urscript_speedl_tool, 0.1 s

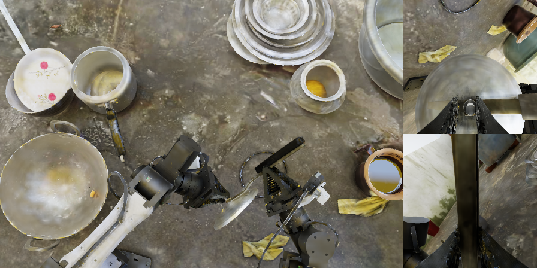R 155 803 105, -46 -6 89, 55 76 34, 20. L 55 890 52, 78 59 -22, 61 -62 48, 20. Camera 1095, 0 97 23, 100 0 0

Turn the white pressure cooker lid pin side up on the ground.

speedl(in_tool([0.000, 0.000, 0.000, 0.00, 0.00, 0.00]), a=5) # right
rq_move(255) # right
speedl(in_tool([0.000, 0.000, 0.000, 0.00, 0.00, 0.00]), a=5) # left
rq_move(199) # left
